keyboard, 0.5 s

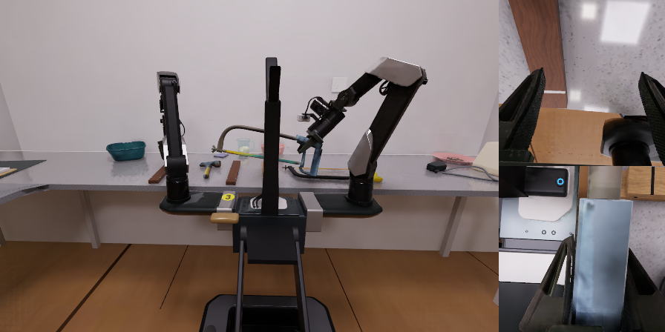R 201 216 871, -68 74 0, 2 1 100, 25. L -374 301 1067, 0 100 -8, 100 0 3, 71. Camera 389, 0 31 95, 100 0 0

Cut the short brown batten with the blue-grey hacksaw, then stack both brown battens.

R> x25 L> a32 r5 w1 q1
